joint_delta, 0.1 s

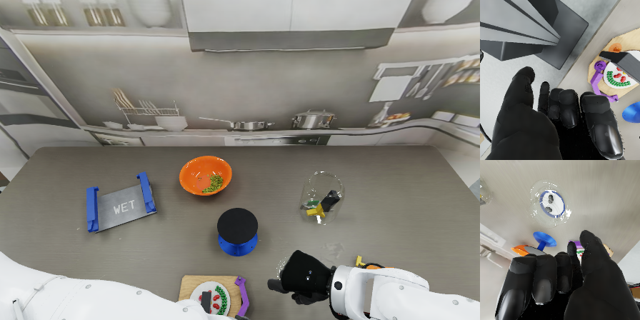R joints -55 -21 11 -113 -63 -7 -4, 325 -132 80, -14 14 -98, -72 -69 1, 16, tips -16 -136 174, -18 -169 173, -13 -137 112, 1 -131 102, 13 -132 90. L joints 32 -61 12 -124 27 43 -48, 152 -49 98, -68 -6 -73, 67 -45 -59, 30, tips -1 131 183, -3 176 182, 2 139 117, 13 138 106, 27 128 86. Camera 118 -33 696, 71 2 -70, 2 -100 -1

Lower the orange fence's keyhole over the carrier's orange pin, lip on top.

R492539506500516526490502t500500500i500501500r500500500 L500500500500500500500502t500500500i500500500r500500500
